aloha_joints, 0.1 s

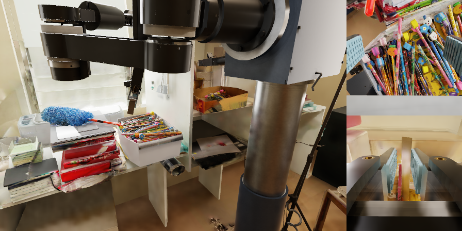R joints -14 54 -107 -7 83 93, 646 -261 421, 97 -21 -12, -21 -98 2, 17. L joints -6 56 -85 99 -99 71, 454 292 265, 12 22 -97, 86 -51 0, 84. Camera -302 599 517, 78 -54 -33, -57 -82 0
[-0.108, 0.980, -1.484, 1.722, -1.727, 1.233, 1.00, -0.249, 0.937, -1.861, -0.118, 1.446, 1.616, 0.20]

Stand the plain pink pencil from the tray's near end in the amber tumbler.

[-0.088, 0.905, -1.592, 1.733, -1.695, 1.265, 1.00, -0.249, 0.937, -1.861, -0.118, 1.446, 1.616, 0.19]
